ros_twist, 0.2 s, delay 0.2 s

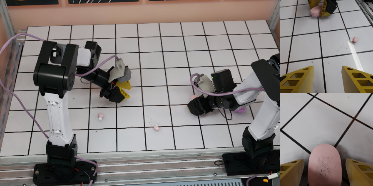R 272 -169 16, 57 41 -71, 58 -82 0, 63. L 270 95 95, -11 -81 -58, -99 15 -3, 36. Camera -672 116 1124, 67 -5 -74, -7 -100 0

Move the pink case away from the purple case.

right_twist: {linear: {x: 0.000, y: 0.000, z: 0.000}, angular: {x: 0.00, y: 0.00, z: 0.00}}
right_gripper: {position: 0.063}
left_twist: {linear: {x: 0.000, y: 0.000, z: 0.000}, angular: {x: 0.00, y: 0.00, z: 0.00}}
left_gripper: {position: 0.036}
